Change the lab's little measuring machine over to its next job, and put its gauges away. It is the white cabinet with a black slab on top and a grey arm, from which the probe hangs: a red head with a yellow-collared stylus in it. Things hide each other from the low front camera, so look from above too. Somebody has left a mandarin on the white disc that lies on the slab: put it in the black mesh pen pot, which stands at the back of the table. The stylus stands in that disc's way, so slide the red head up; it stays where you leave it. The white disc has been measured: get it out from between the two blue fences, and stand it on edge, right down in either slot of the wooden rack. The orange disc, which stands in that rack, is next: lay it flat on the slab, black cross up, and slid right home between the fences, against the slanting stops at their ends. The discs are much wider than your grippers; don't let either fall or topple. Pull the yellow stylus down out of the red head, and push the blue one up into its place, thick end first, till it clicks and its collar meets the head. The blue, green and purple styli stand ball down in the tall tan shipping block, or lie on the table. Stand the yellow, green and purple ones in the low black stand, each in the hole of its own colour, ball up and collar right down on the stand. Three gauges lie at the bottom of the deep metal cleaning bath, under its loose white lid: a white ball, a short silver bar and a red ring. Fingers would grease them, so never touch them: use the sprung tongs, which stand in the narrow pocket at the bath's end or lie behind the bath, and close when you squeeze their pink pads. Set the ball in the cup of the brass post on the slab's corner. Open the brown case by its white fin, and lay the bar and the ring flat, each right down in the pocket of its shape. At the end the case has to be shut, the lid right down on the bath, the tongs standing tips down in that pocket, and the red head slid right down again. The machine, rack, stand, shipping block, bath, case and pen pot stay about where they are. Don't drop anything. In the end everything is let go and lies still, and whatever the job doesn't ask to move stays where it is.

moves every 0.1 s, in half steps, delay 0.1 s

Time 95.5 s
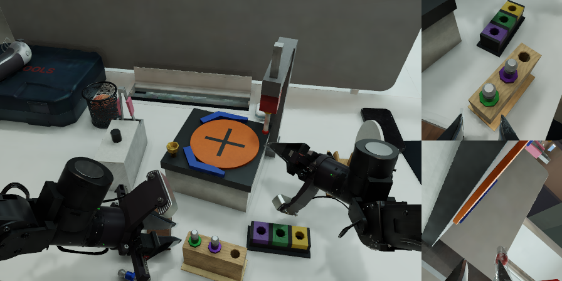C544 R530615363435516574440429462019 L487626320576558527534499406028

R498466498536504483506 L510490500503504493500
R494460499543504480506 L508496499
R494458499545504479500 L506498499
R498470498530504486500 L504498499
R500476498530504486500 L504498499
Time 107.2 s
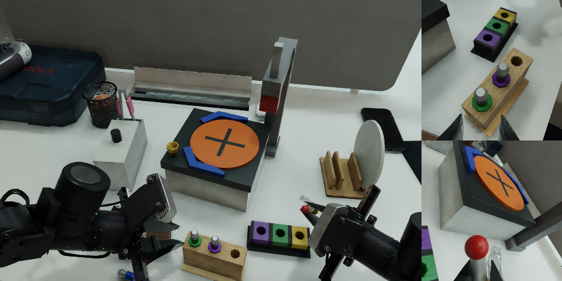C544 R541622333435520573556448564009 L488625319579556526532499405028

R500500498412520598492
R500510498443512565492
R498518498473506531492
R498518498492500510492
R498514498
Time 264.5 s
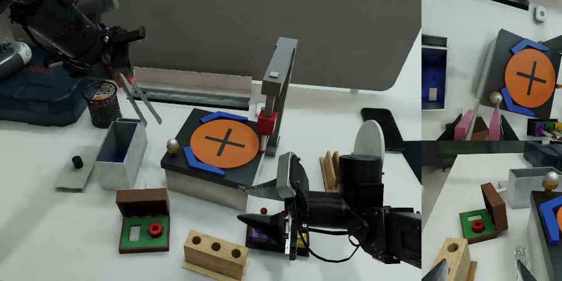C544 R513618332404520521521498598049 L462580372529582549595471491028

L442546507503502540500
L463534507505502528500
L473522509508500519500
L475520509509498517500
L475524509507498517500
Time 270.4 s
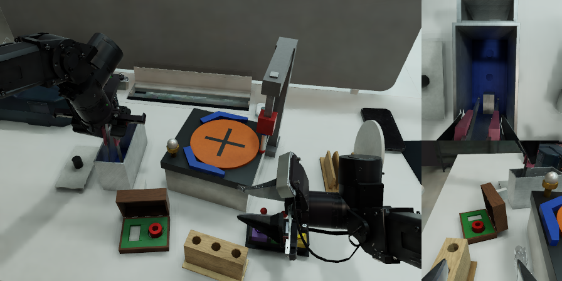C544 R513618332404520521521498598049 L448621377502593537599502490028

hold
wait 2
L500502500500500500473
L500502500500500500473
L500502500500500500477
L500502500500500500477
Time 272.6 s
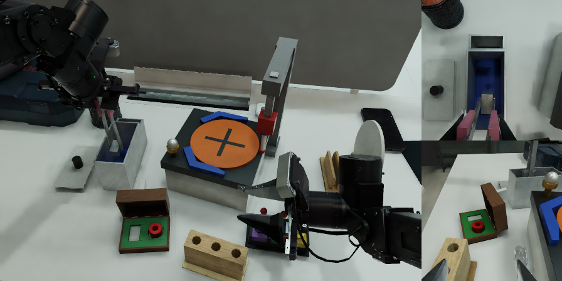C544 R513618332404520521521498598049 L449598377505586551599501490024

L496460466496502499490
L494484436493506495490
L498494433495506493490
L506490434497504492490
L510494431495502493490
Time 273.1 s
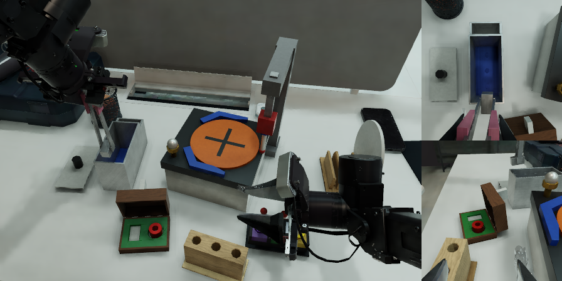C544 R513618332404520521521498598049 L448592366509587548599498486024

L510496423493500495490
L507496448495498497490
L509498450494494499490
L513500441494490501490
L516500424492488503490
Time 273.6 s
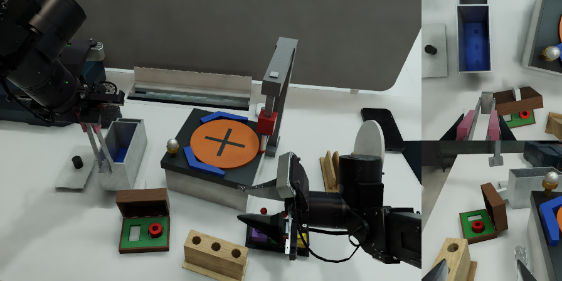C544 R513618332404520521521498598049 L452592351511589544599495486024

L507500450494490503490
L513516459498484509490
L525528457501480514490
L535534447499478514490
L528548475505478515490
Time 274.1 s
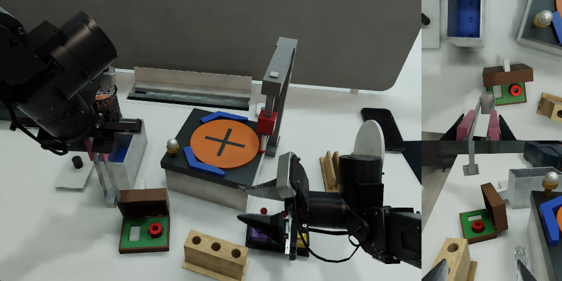C544 R513618332404520521521498598049 L459595338502591542600500494024

L524562498511480514490
L521560512514482512490
L515534514513488506490
L506528511511492504490
L502530510509496504490
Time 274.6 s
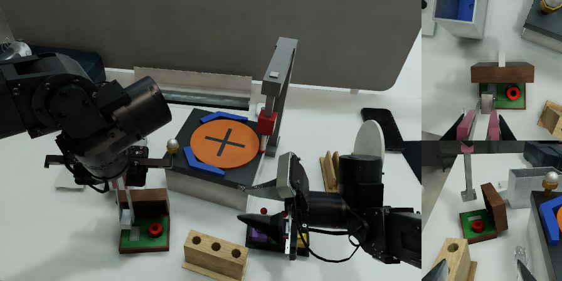C544 R513618332404520521521498598049 L463607337492589546600507503024

L500532510507496505490
L502522510507496503490
L499516508505496503490
L497516507
L495516505
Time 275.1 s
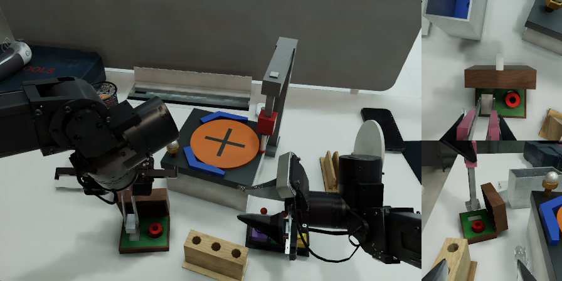C544 R513618332404520521521498598049 L464613338491587548600508505024

L495516505
L495514507
L495512507
L495508505
L495504505
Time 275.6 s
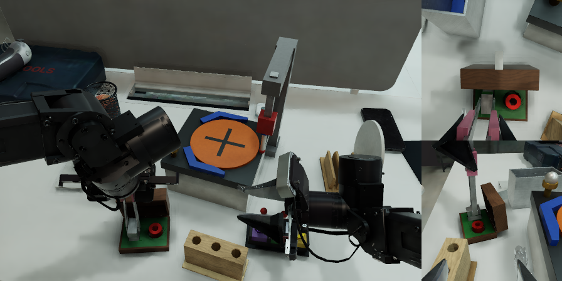C544 R513618332404520521521498598049 L464617338491587548600508505024

L495500505
L495498505
L495500505
L495500505
L495498505
L494498503
L494500503
L493500505
L493498505
L495498505
L494498503
L494498503
L493498505
L493498505
L493498505
L494498503
L494498503
L493498505
L493498505
L495498505
L494498503
L494498503
L493498505
L493498505
L493504505502498502490
L493508505504498497490
L492510503
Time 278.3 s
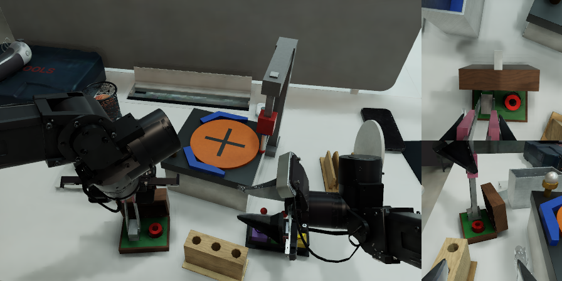C544 R513618332404520521521498598049 L464618338491587548600507505024

L496508503501498496490
L498504502
L496500503
L498500500
L502500498
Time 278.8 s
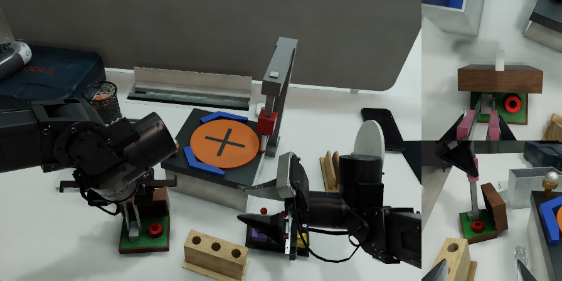C544 R513618332404520521521498598049 L464619338493587548600505506024

L501500496
L501500494
L501502494
L499504496
L500506498
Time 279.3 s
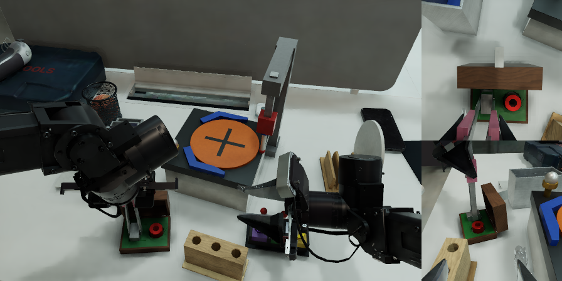C544 R513618332404520521521498598049 L464620337493587548600505506024

L498506500
L498508500
L498508500
L498508500
L500508500
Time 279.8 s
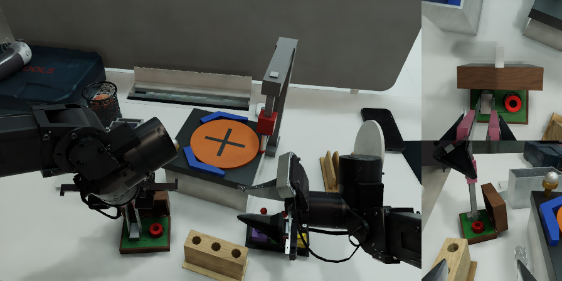C544 R513618332404520521521498598049 L464620337493587549600505506024

L500506500
L498504500
L498504500
L500504500
L500504500
L500504500
L498504500
L500504500
L500504500
L500504500
L500504500
L500504500
L498504500
L498504500500500500514
hold
L500504500500498500496
L500502498500500500489
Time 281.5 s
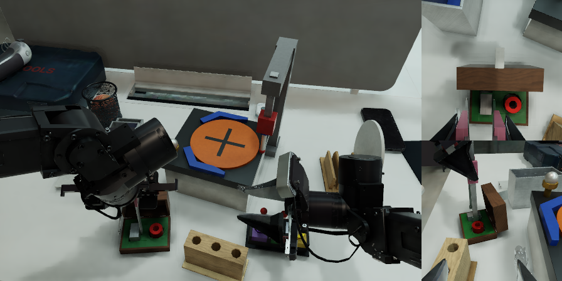C544 R513618332404520521521498598049 L464621338493587549600505506031

L498498498500500500493
hold
hold
hold
hold
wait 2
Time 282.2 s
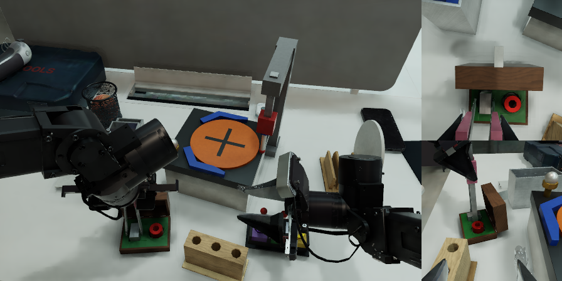C544 R513618332404520521521498598049 L464621337493587548600505506027

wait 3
L500484500
L502470498
L502448491
L503436485
L500420488494506503490
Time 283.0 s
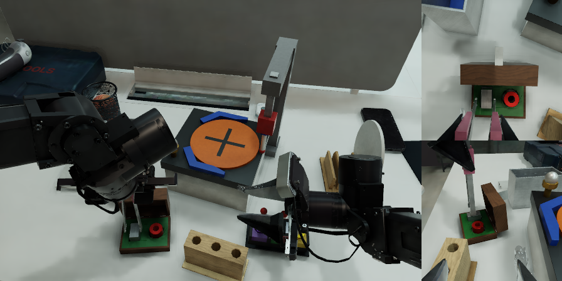C544 R513618332404520521521498598049 L465613336494587548600504505027

L495410493489512504490
L484422534489518504486
L474440570489520508489
L475464584497516507489
L483484574501514504489
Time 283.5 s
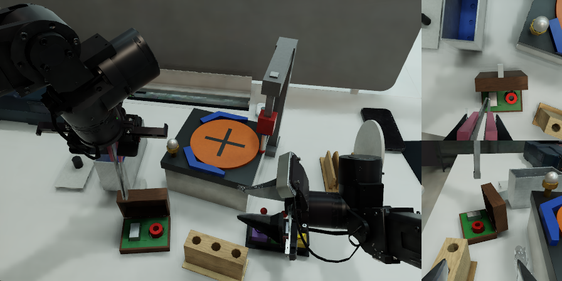C544 R513618332404520521521498598049 L462596344496589545600505498020

L489492573502512500489
L497494551504508497490
L496494554506506497490
L496494564506506497490
L491496583508504497490
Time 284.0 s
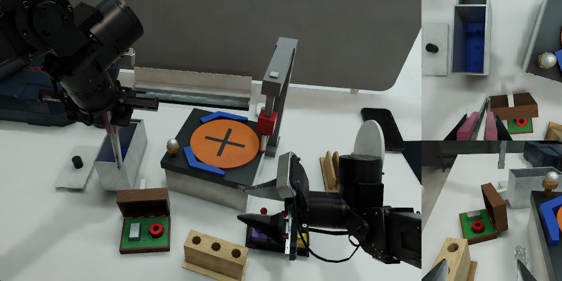C544 R513618332404520521521498598049 L458594360498589546600506493019

L496498558506504497490
L498498555505506495490
L496496566507504493490
L491498583509504492490
L496498558507504495490
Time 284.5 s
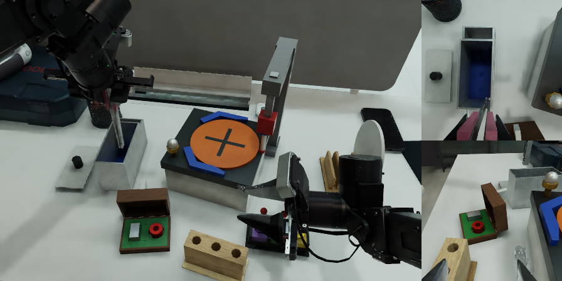C544 R513618332404520521521498598049 L455594375500587549600504492019

L498498557507504495490
L498496567507504493490
L491500585506502491490
L494500558505502493490
L498500555505502493490
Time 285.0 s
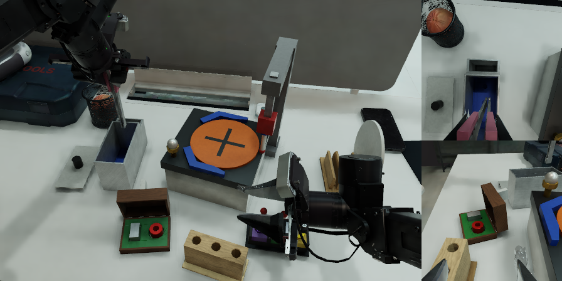C544 R513618332404520521521498598049 L452595388503586552600501492019

L499496561507504493490
L496502564505502493490
L494504546503502495490
L502510530499504496490
L504516524497504496490
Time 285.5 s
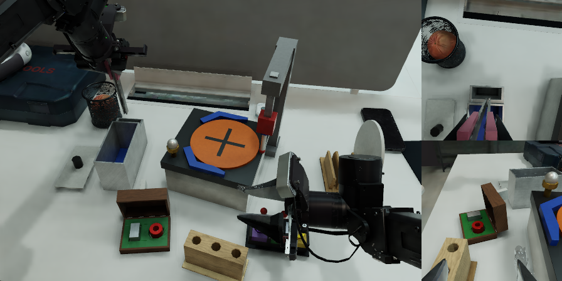C544 R513618332404520521521498598049 L450595400506584554600498492019

L502520520495502497490
L501516514
L504510511
L506510509499502496490
L506514511497502496490
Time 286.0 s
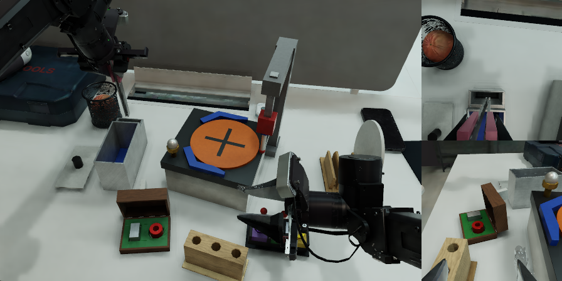C544 R513618332404520521521498598049 L450599402506586551600497492019

L506516511
L504516509498502498490
L503508508
L503502508
L505498507
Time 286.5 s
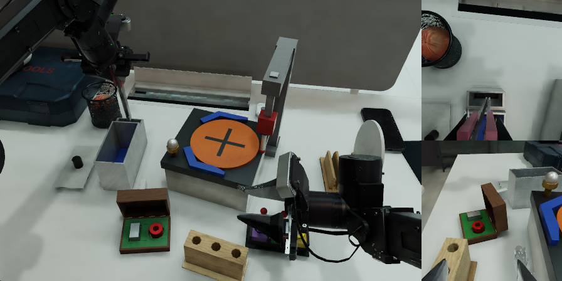C544 R513618332404520521521498598049 L450602403507587548600497492019

L505498505
L505500505
L505500505
L505498505
L505498505
L505500503
L505500503
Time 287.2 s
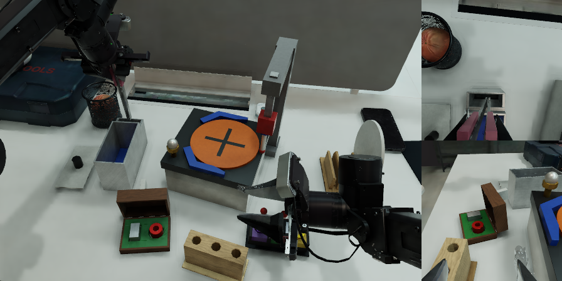C544 R513618332404520521521498598049 L450602403507587549600497492019

L505498505
L505496505
L505496505
L505496505
L505496505
L505496505
L505496505
L505496505
L505496505
L505496505
L505498505
L505498505
L505498505
L505498505
L505498505
L505498505
L505504503500502500490
L503510504
L503516504500502502490
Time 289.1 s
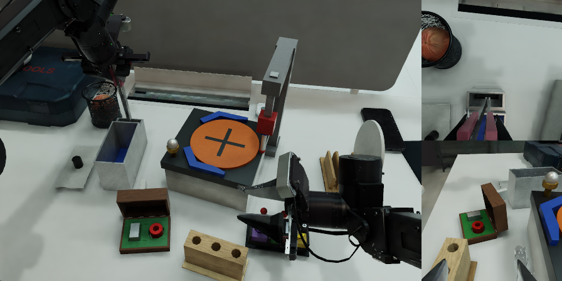C544 R513618332404520521521498598049 L450604403506588548600497492019

L503514506503502504490
L503506506
L503502506
L505498505504500501490
L505500505
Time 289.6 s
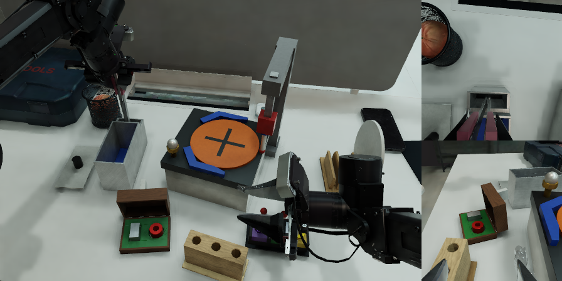C544 R513618332404520521521498598049 L450608403504588547600500492019

L503504506
L503508506
L503504506
L503502504
L503502504
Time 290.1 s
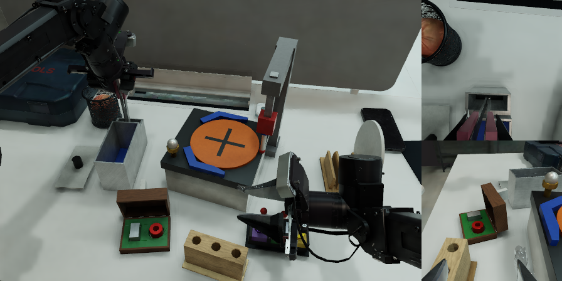C544 R513618332404520521521498598049 L450612403503588547600501491019

L505504505
L505504505
L503502506
L505502505
L505504503
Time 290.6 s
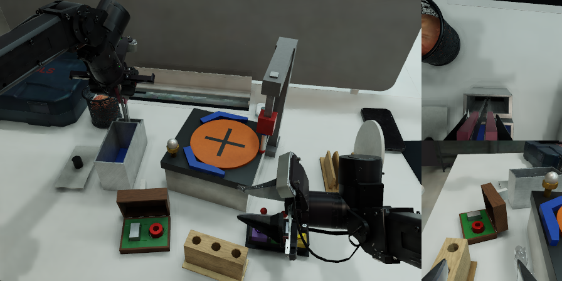C544 R513618332404520521521498598049 L450615403503588547600501492019

L503504506
L505502505
L505504505
L505502505
L505504505
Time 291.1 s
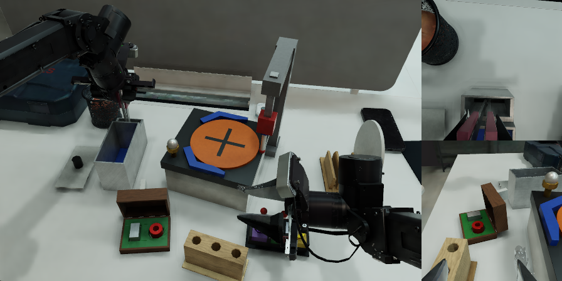C544 R513618332404520521521498598049 L450618403503588547600501492019

L505504505
L505502505
L505502505
L505504505506502497490
L505502505
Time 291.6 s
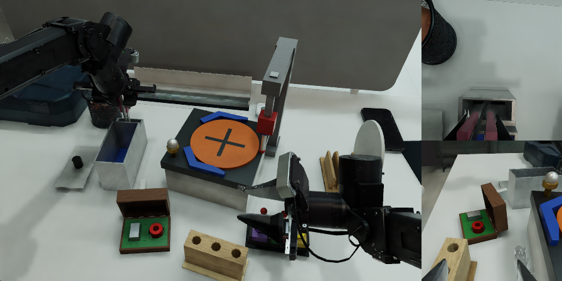C544 R513618332404520521521498598049 L450622403503588547600501492019

L505502505
L505502505
L505502505
L505502505
L505500505
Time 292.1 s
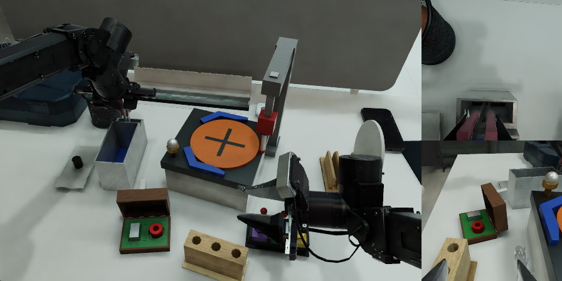C544 R513618332404520521521498598049 L450623403503588548600501492019

L505500505
L505500505
L505500505
L505500505
L505500505
L505500505
L505500505
L505500505
L505500505
L503500504
hold
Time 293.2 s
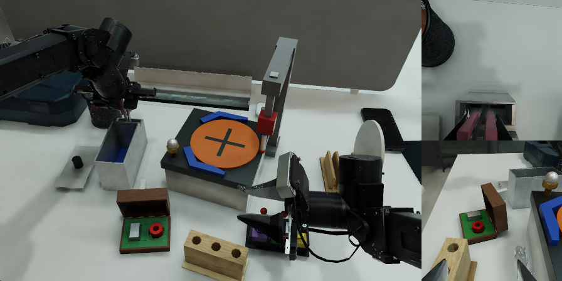C544 R513618332404520521521498598049 L450623403504587549600501491019

hold
L502500502500500498532
L502500502500500498532
L502500502500500498522
L500500502500500500505
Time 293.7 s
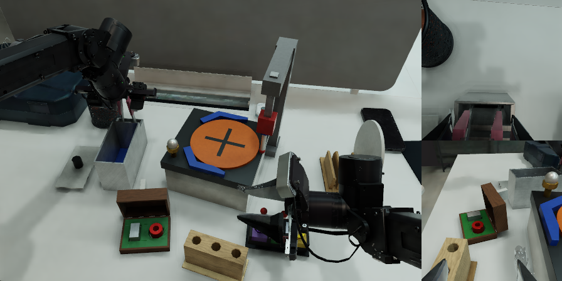C544 R513618332404520521521498598049 L451623403504587548600500491049

hold
hold
hold
L499488494
L498478488
L499472482
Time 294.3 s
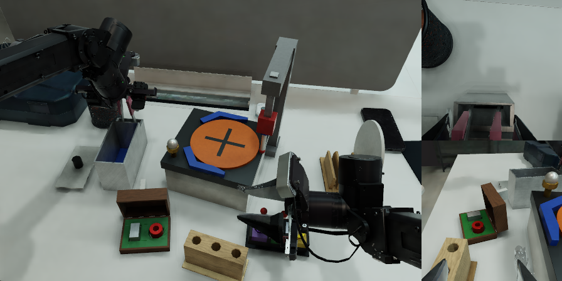C544 R513618332404520521521498598049 L451623403504588548600500491049

L498464480
L490466459500510498500
L482474436498520498500
L482480438497520496500
L479488443502524498500
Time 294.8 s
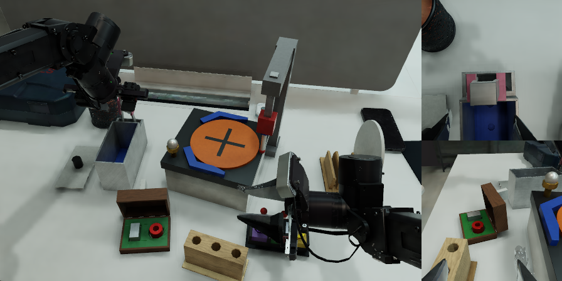C544 R513618332404520521521498598049 L448617393509588546599499483049

L474498438502528500500
L470500434502530500500
L463502444504532501500
L456512447505534503500
L456516451505532503500
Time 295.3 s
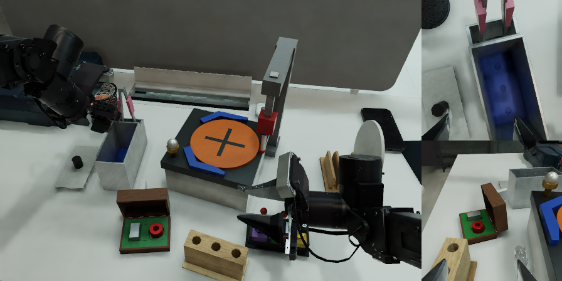C544 R513618332404520521521498598049 L439618378518588543592500462049

L453524466505532503496
L452534480507532505500
L446542486505532507500
L455546500503530504500
L466544514500528500500
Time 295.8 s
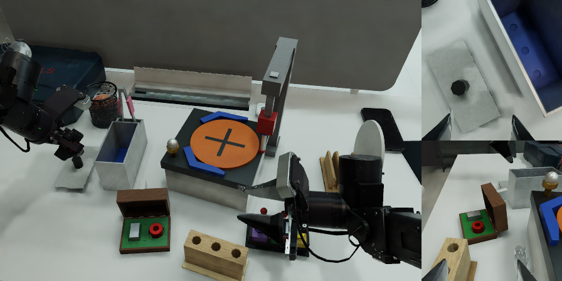C544 R513618332404520521521498598049 L427626372522589541583504445047

L475544519498524498500
L482538513496520499500
L492520512500514498500
L498514513499510496500
L500514512497510494500
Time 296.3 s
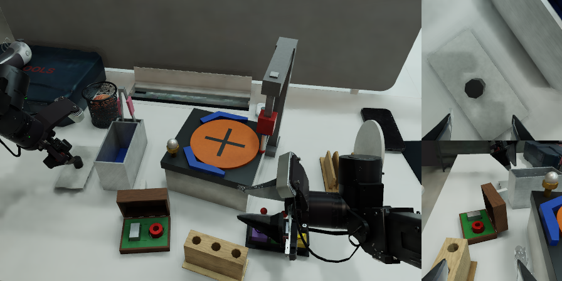C544 R513618332404520521521498598049 L421635375527590535574503433047

L500516510497508494500
L501516506495508497500
L503514506495506497500
L501512504495506495500
L500512502495506495500
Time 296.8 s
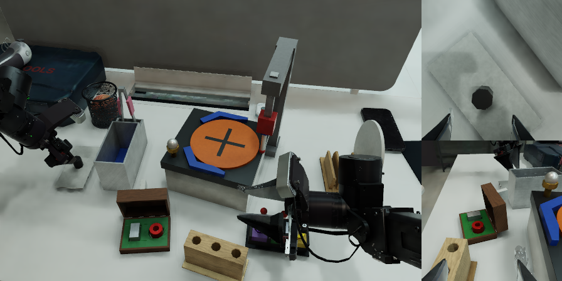C544 R513618332404520521521498598049 L420639378529590532571502430047

L501512504495506495500
L504508499497504496500
L505502495
L505500495
L505500495
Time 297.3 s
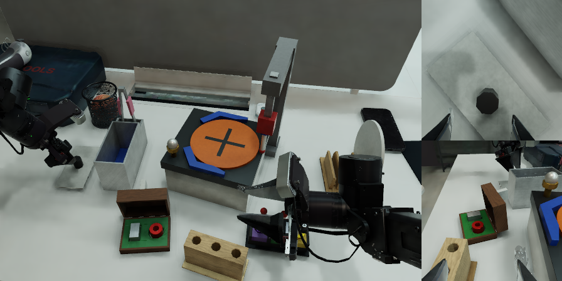C544 R513618332404520521521498598049 L419640379531590530570500429047

L505500495
L505500495
L505500495
L505500495
L504500497
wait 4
L505510503
L507520507
L510526508
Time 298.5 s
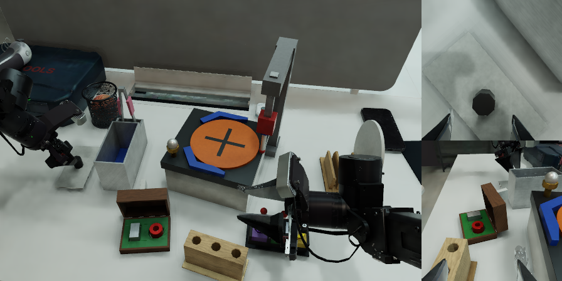C544 R513618332404520521521498598049 L420641379532590530569499428047

L505520505
L503516508
L503516508
L505520507
L503520506
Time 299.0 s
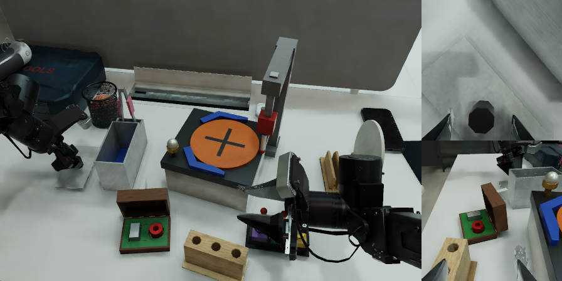C544 R513618332404520521521498598049 L422645381532590530569499427047

L503520506
L501518506
L501512504
L498508502
L498506500
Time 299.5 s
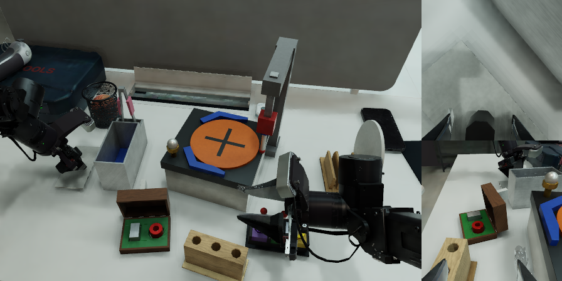C544 R513618332404520521521498598049 L423647381533590530568499427047

L498506500
L498506500
L498504500
L498506500
L498506500
L496504501
L496504501
L496504501
L498504498
L496504499
L496502501
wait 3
L496502501
hold
L498502500500500500460
L500500500500500500460
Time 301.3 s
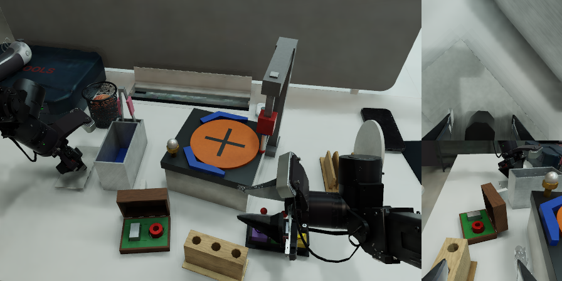C544 R513618332404520521521498598049 L422648381532590529569499428040

L500500500500500500468
L500500500500500500481
L500500500500500500481
L500500500500500500481
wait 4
L500480500
L500462500
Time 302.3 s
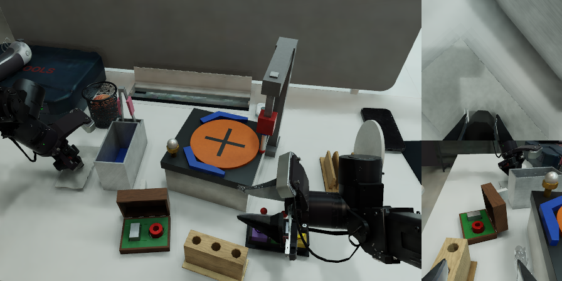C544 R513618332404520521521498598049 L422648381532590529569499428020

L505434503500500498490
L507414507499498496490
L522400498
L538396483502502498490
L554398472502504502490
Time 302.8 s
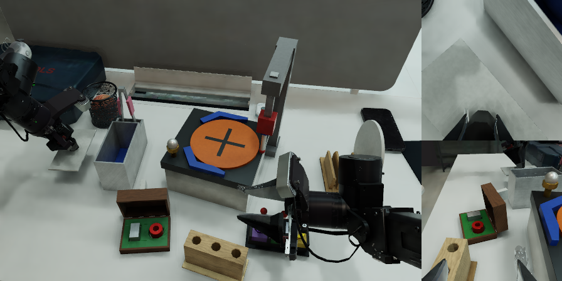C544 R513618332404520521521498598049 L424630382532590529570498429020

L563402468505504503490
L568430473
L570450483502502502490
L561468491
L553488502
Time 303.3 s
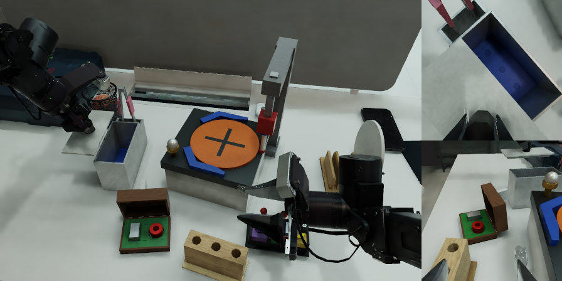C544 R513618332404520521521498598049 L441615377531590530567501426020

L543504512498498498490
L536514518
L530512517499498496490
L523504514
L514504512
